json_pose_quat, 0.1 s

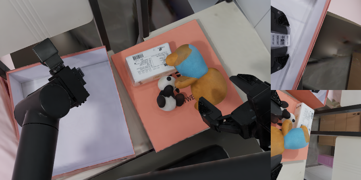R 262 -233 209, 79 12 -60, 17 -99 2, 82. L 490 107 15, 37 8 -92, 21 -98 0, 27. Camera 162 24 992, 21 -10 -97, -41 -91 0
{"right": {"position": [0.262, -0.233, 0.209], "rotation": [0.027, -0.890, -0.081, -0.448], "gripper": 0.082}, "left": {"position": [0.490, 0.107, 0.015], "rotation": [0.019, -0.975, -0.102, -0.194], "gripper": 0.027}}

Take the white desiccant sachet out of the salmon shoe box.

{"left": {"position": [0.486, 0.107, 0.027], "rotation": [0.020, -0.975, -0.101, -0.195], "gripper": 0.020}}
